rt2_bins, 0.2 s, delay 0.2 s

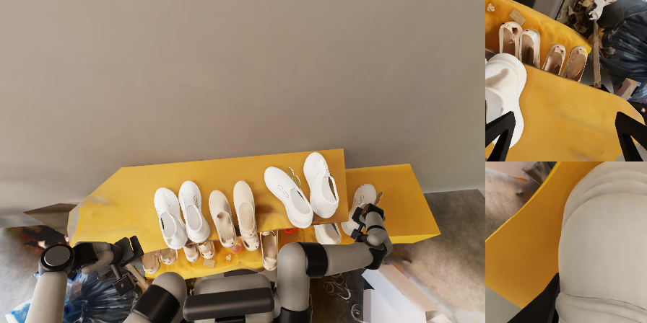R 280 -626 85, 3 -37 -93, 64 72 -26, 10. L 145 334 469, 0 -1 -100, -48 88 -1, 89. Camera 12 -40 1313, 47 -2 -88, -9 -100 -2

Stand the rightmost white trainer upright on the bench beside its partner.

0 122 133 128 127 129 171 255 128 128 128 128 128 128 3
